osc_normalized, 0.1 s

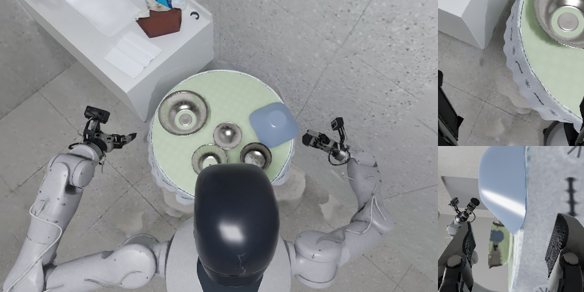R 479 -349 11, 51 86 1, 7 -3 -100, 73. L 418 374 232, 75 -23 -62, -29 -96 0, 120. Camera 43 14 1142, 32 1 -95, 0 -100 -1

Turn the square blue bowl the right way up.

[0.007, 0.026, -0.001, 0.000, 0.000, 0.000, -0.18, 0.000, 0.000, 0.000, 0.000, 0.000, 0.000, -0.99]
